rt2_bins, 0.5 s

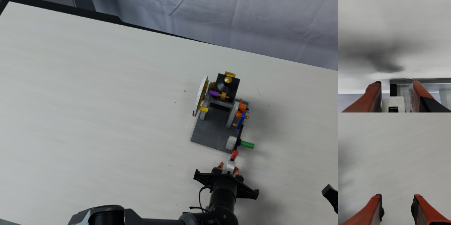R 270 -364 234, 61 -15 -78, -39 -91 -13, 33. L 333 -129 27, 75 -6 -66, 8 100 1, 31. Camera 68 -32 895, 41 10 -91, 25 -97 0

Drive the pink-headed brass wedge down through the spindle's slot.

0 129 155 85 175 177 119 174 126 129 150 128 128 129 174
